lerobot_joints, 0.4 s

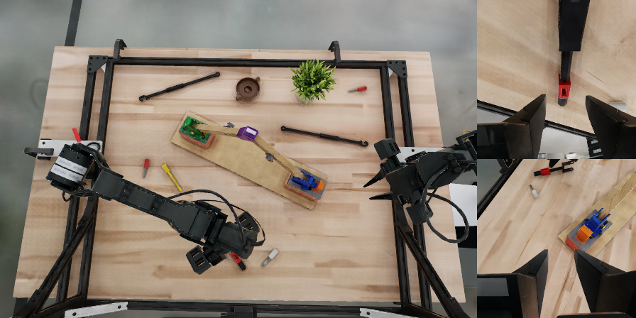R joints 23 33 42 -58 0 0, -73 -295 194, -25 61 -75, 92 39 0, 26. L joints -22 121 88 -33 13 -151, -224 30 51, -35 -26 -90, 59 -81 1, 39. Camera -170 12 913, 23 1 -97, 2 -100 0
{"right_j1.pos": 22.6, "right_j2.pos": 32.5, "right_j3.pos": 41.8, "right_j4.pos": -57.9, "right_j5.pos": -0.5, "right_j6.pos": -0.2, "right_grip.pos": 33, "left_j1.pos": -22.2, "left_j2.pos": 121.5, "left_j3.pos": 88.0, "left_j4.pos": -33.1, "left_j5.pos": 13.3, "left_j6.pos": -151.0, "left_grip.pos": 48}

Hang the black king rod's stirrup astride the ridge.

{"right_j1.pos": 22.6, "right_j2.pos": 32.5, "right_j3.pos": 41.8, "right_j4.pos": -57.9, "right_j5.pos": -0.5, "right_j6.pos": -0.2, "right_grip.pos": 33, "left_j1.pos": -22.2, "left_j2.pos": 123.3, "left_j3.pos": 88.0, "left_j4.pos": -31.5, "left_j5.pos": 13.6, "left_j6.pos": -151.4, "left_grip.pos": 49}
